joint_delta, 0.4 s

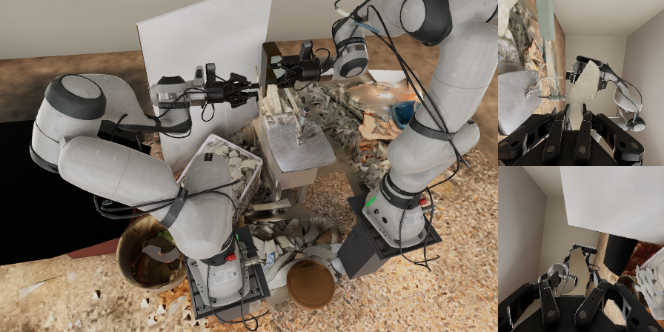R joints 8 12 -5 -138 99 94 -72, 490 -21 291, 14 99 0, 20 -3 -98, 78. L joints 71 56 -74 -134 -42 125 38, 448 41 269, -17 -99 -2, 3 -3 100, 32. Camera -361 316 990, 56 -18 -81, -29 -96 1

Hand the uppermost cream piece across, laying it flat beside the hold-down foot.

R500500500500500500500499 L499503498514473498529468
